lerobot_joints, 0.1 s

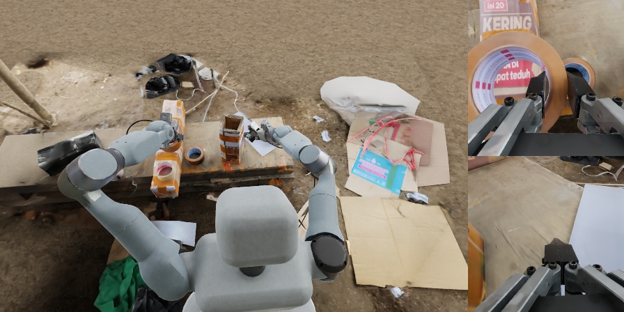R joints -159 -75 72 35 108 6 -35, 783 -55 29, 51 66 -55, 79 -61 0, 0. L joints -74 -56 129 -92 -145 24 -14, 649 269 201, 54 -6 -84, -13 -99 -2, 21. Camera -139 46 1186, 56 -3 -83, -8 -100 -2
{"right_j1.pos": -159.1, "right_j2.pos": -74.8, "right_j3.pos": 72.4, "right_j4.pos": 34.6, "right_j5.pos": 108.3, "right_j6.pos": 5.9, "right_j7.pos": -35.3, "right_grip.pos": 0, "left_j1.pos": -74.0, "left_j2.pos": -55.8, "left_j3.pos": 129.1, "left_j4.pos": -91.6, "left_j5.pos": -145.2, "left_j6.pos": 24.1, "left_j7.pos": -13.9, "left_grip.pos": 21}

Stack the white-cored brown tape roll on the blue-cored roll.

{"right_j1.pos": -159.1, "right_j2.pos": -74.8, "right_j3.pos": 72.4, "right_j4.pos": 34.6, "right_j5.pos": 108.3, "right_j6.pos": 5.9, "right_j7.pos": -35.3, "right_grip.pos": 0, "left_j1.pos": -72.0, "left_j2.pos": -58.7, "left_j3.pos": 127.0, "left_j4.pos": -92.0, "left_j5.pos": -148.2, "left_j6.pos": 22.2, "left_j7.pos": -16.4, "left_grip.pos": 0}
